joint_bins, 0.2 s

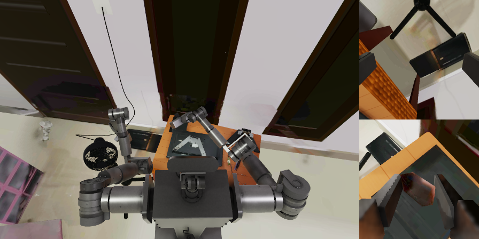R joints 156 -106 -131 -38 31 65 3, 635 75 68, 46 34 -82, 57 -82 -1, 30. L joints -121 -107 87 -104 21 134 -128, 458 411 117, -1 -1 -100, 68 73 -2, 80. Camera -198 27 1380, 54 2 -84, 0 -100 -2

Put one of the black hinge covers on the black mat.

128 127 128 132 129 124 126 79 128 128 128 128 128 128 128 255
